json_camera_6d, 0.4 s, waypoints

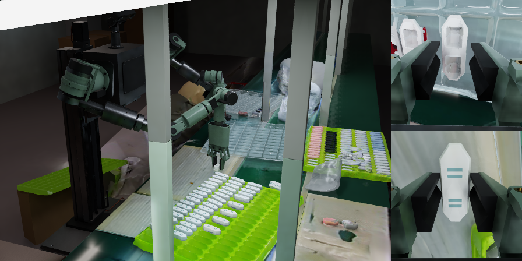R 101 155 1940, 0 94 35, 81 20 -55, 25. L 138 9 2328, 6 83 55, -26 55 -80, 27. Camera 846, 0 -94 -34
{"right": {"position": [0.101, 0.155, 1.940], "rotation": [0.586, -0.283, 0.759, 0.810, 0.199, -0.551], "gripper": 0.025}, "left": {"position": [0.138, 0.009, 2.328], "rotation": [0.964, 0.099, -0.247, -0.260, 0.546, -0.797], "gripper": 0.027}}

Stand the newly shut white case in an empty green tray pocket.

{"right": {"position": [0.101, 0.122, 1.915], "rotation": [0.617, -0.272, 0.739, 0.787, 0.210, -0.580], "gripper": 0.021}, "left": {"position": [0.138, 0.012, 2.330], "rotation": [0.964, 0.098, -0.246, -0.259, 0.547, -0.796], "gripper": 0.026}}
